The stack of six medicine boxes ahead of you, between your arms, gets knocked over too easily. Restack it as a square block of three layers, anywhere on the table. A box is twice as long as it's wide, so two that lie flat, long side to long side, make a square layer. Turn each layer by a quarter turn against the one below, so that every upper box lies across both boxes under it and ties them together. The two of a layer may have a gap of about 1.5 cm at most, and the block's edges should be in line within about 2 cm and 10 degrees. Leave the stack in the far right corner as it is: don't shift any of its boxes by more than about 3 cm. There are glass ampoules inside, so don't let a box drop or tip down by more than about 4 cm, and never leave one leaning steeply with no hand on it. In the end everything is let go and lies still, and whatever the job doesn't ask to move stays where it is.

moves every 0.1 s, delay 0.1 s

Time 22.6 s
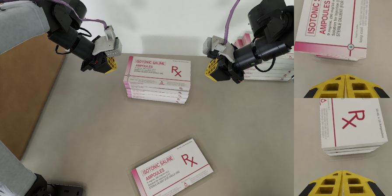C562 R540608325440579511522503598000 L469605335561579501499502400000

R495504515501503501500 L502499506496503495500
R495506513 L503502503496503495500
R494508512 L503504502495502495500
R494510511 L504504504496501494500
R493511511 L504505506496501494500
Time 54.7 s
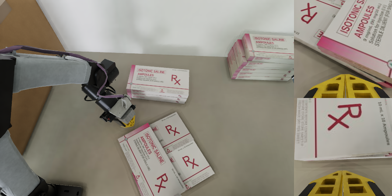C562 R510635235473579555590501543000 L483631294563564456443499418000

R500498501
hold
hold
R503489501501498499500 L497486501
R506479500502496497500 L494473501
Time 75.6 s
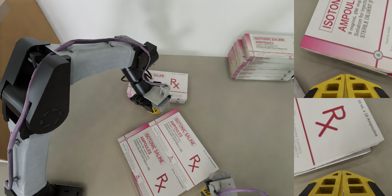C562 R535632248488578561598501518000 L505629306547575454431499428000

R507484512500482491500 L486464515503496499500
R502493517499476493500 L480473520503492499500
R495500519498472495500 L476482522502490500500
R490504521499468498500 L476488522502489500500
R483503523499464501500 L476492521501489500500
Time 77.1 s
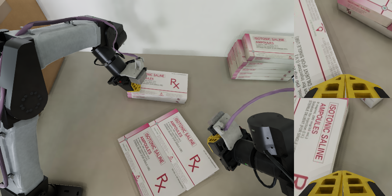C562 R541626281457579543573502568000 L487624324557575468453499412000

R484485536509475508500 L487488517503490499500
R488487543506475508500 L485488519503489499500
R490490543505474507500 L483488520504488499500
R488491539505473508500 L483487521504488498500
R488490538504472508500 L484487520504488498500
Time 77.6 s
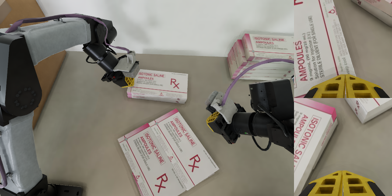C562 R542627296450580533558504581000 L481623330560575474462498407000

R489493536503473507500 L484488520503488499500
R490495535501474506500 L484490519503488499500
R490495533500475506500 L485491519503488500500
R491496532499476506500 L486491519503488500500
R491497518499481506500 L490491514503491500500
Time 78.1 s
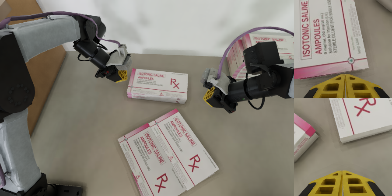C562 R542625315444581519536503593000 L475623336563575482474498403000

R491500513499484506500 L492493513503493500500
R490502510499487506500 L493494512503493500500
R490502516499488507500 L493495512504494500500
R490502516499490507500 L493496512504494500500
R491501510499492507500 L494496510503495500500
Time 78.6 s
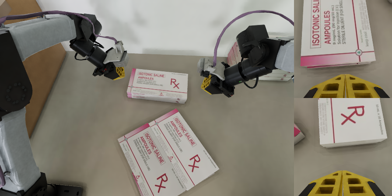C562 R542625324444582511521501598000 L472623339564575486481498402000

R490503506499494508500 L496499507502495501500
R489505504498496508500 L497501505502496501500
R489506505499497508500 L498502504502497501500
R489506506499497508500 L498503503502497501500
R488505507500497508500 L498503503502497501500
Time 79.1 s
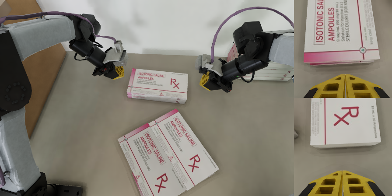C562 R541627327444582509517501598000 L472624340565575488483499401000

R487505509500497508500 L498504503501497501500
R488505507500497508500 L498502504502498501500
R489503505500497508500 L498501504502498501500
R489502503500498508500 L498501504502498501500
R489501502500498508500 L498501503
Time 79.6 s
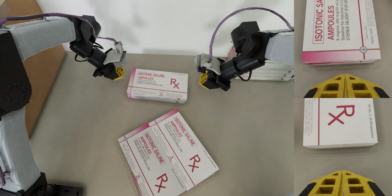C562 R541628330444582509517502598000 L472625340565575488484498401000

R489501502500498508500 L498501503
R490501501500498508500 L498501503
R490501501500498508500 L498501503
R490501501500498508500 L498501503
R489501501500498508500 L498501503
R489501501500498508500 L498501503
R490501500500498508500 L498500502
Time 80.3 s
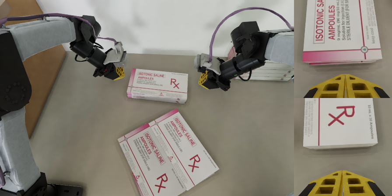C562 R541628330443582508517502599000 L472625340565575489484499401000

R491501500500498507500 L498499502
R492502500499498507500 L498498502
R492502500499498507500 L498497502
R492502500499498507500 L498497502
R491501500500498506500 L498497501
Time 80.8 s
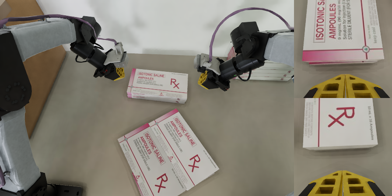C562 R541628330443581508517502599000 L472626340565575489485499401000

R491500500500498506500 L498497501
R491500500500498506500 L498497501
R492500500500498506500 L498497501
R492500500500498506500 L498497501
R493500500500498506500 L499497501
R493500500500498506500 L499496501
R492500500500498506500 L499496501
R491504505501498506500 L499501505502499500500
R489508509502498507500 L499505508503499500500
R488512510502499507500 L501510508
R487513508502499507500 L501513506
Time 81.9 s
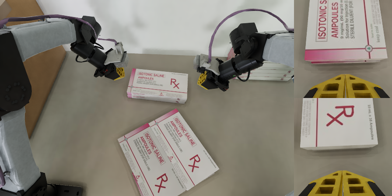C562 R540630330442581508517502599000 L472626341565576491485501401000

R486511506501499506500 L502516504
R486511503500499506500 L502517502
R487511500499499506500 L503517501
R488511498498499506500 L504518499
R487511496497499506500 L504519497497500501500
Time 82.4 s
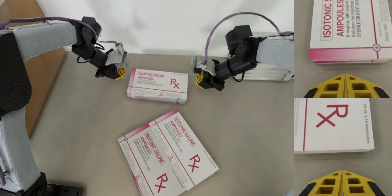C562 R539633333442581511516499599000 L472628343565575494486504401000

R486513493496498506500 L505520495496500501500
R487512492496498506500 L504518495496501501500
R489510493496499506500 L504515496496501501500
R491507493497499506500 L504513496497501501500
R491507494497499506500 L503511497497501501500
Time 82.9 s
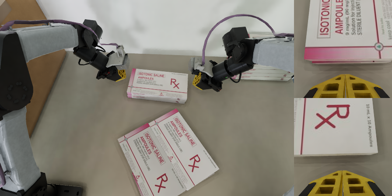C562 R538635333442581510515499599000 L472630343565575493487502401000

R491507494497499506500 L503511497
R491506494497499506500 L503511497
R491506494497499506500 L503511497
R491506494496499506500 L503511497
R491506494496499506500 L503511497
R491506494497499506500 L503509498
R491506494497499506500 L502504499
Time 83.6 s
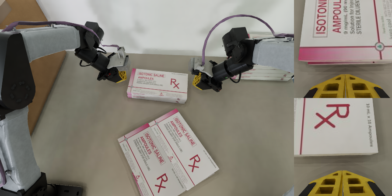C562 R538635333442581510516499599000 L473632342565576491487500401000

R491505494497499506500
R491505494497499506500 L500498502
R491505494497499506500 L500498502
R491505494497499506500 L500497502
R491505494497499506500 L500497502
R492505494497499505500 L500498502
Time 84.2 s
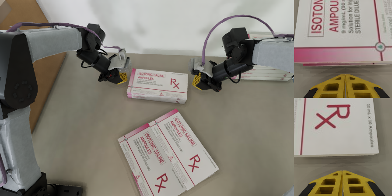C562 R537635333441580509515500599000 L473633341565576490486499401000

R494504496498500504500 L500498502
R496501498 L500497502
R498500500 L500497502
L500497502
L500497502
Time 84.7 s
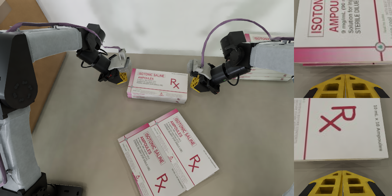C562 R535637332438578507515503599000 L473633341565576490486499401000

L500498502
L500498502
R494499497499498500500 L505497499501501500500
R488499495500496500500 L510498496501503500500
R484499494500495500500 L514497495501504500500
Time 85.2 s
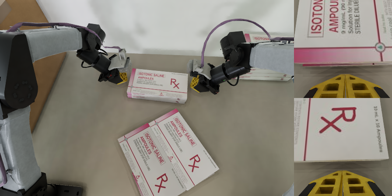C562 R535637331438578507515503599000 L474633341565576490486499401000

R484498495500495500500 L515497495501504500500
R484492500502497504500 L516490497502502496500
R481486503504497508500 L521483498503502491500
R478481503505497510500 L524477497503502489500
R475475504506496512500 L526472495503502487500
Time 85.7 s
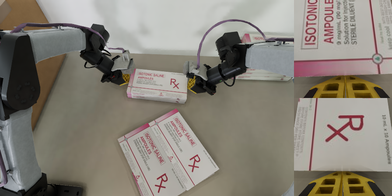C562 R532637330438578506513503599000 L476634340564576489484498401000

R478466504506496511500 L524463495503502487500
R480457503506497510500 L522453494502502488500
R480447502505496510500 L522444493502503488500
R480439500505496510500 L522435493503503488500
R481432501507494510500 L523430494505503488500
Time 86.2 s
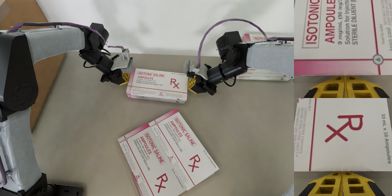C562 R532634330437578504514506599000 L476631339564576489486497401000

R481429500509493510500 L525428494506503488500
R482439491508491510500 L527438488507501487500
R484450482508489509500 L530448483509499487500
R486461470506487509500 L530459468509495488500
R487469463506485509500 L531465460509493488500
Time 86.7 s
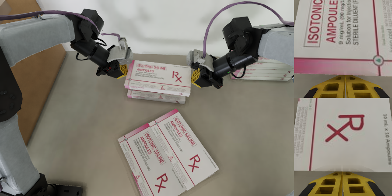C562 R533622326438578503511505599000 L476618335565576495492500400000

R486473469506487510500 L530468470509495488500
R486474471506487510500 L530466476510494488500
R486474471506487510500 L529467478511493487500
R486475468506487510500 L528469472510493487500
R486475464505487510500 L529466468510493487500
